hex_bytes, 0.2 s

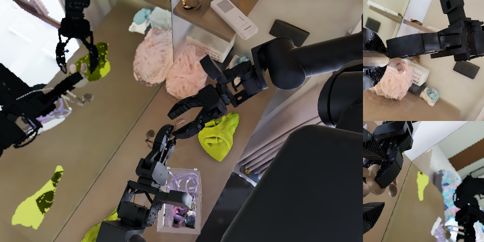R -23 689 230, -82 41 -39, -21 42 88, 69. L -33 702 217, 34 12 93, 36 90 -25, 16. Camera 909, 0 94 33, 100 0 0

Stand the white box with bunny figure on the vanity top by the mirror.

8467F86E28479147F8550800800800800800800FFF
